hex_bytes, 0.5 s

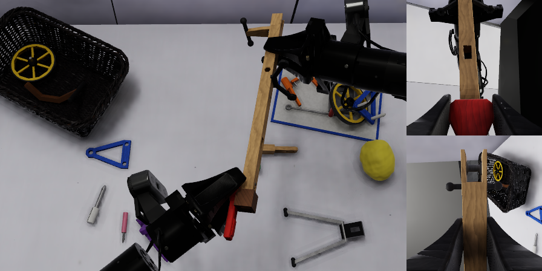R 106 621 413, -85 32 42, 29 95 -13, 18. L 42 612 200, 80 -19 57, -27 -96 6, 35. Camera 931, 0 92 40, 100 0 0

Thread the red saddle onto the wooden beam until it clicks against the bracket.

8008007FF7FA7FC80FFFF7118037828187E1810FFF
